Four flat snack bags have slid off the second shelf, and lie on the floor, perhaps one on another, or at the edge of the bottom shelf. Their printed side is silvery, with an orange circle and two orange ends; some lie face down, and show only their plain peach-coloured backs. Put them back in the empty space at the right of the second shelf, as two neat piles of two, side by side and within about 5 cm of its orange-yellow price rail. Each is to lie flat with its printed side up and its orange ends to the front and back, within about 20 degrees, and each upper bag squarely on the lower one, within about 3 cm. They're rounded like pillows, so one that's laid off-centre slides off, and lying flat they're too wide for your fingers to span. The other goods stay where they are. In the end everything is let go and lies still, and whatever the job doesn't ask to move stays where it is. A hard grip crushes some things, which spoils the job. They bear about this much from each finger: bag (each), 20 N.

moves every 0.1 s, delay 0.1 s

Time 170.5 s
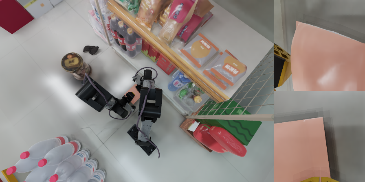C577 R505729311473595513576513564000 L495723292565558548460581456062

R501506491497502499500 L497510517506504508495
R500505492 L493507513506502506495
R499504492 L492503512508500500494
R499503494 L493499513509499495494
R499502497 L493497515511498493494
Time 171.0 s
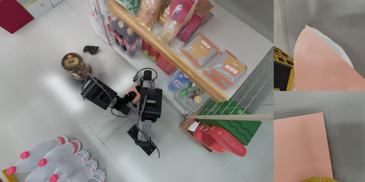C577 R506730310474596512577513562000 L497725293567557547458582460054

R499501498 L492494516513497492494
R499501498 L493493517513497493494
R499501499 L493492517512496494494
R501496499 L493492517511496497494
R504491499 L494491516509495498494
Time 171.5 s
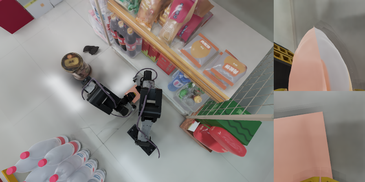C577 R506730310474596512577513562000 L497725293572549549463587467043

R508478496 L493485515508495497494
R512465494 L493479514507495497494
R523450502503499501500 L492467511506495496494
R534440513506499500500 L492456507504495495494
R536440523510499500500 L494453503501495492494
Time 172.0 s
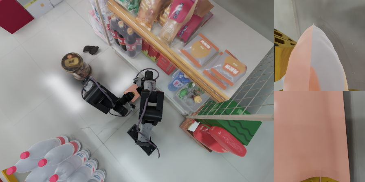C577 R509723301473596499577522560000 L494720295569548554459588474036

R533441531514499499500 L494457500498496492494
R521453528514498499500 L495473502497497493494
R514466524513498499500 L497484503497497494494
R510474521511499499500 L496493505499497496495
R510475519510500499500 L496494506499498497495
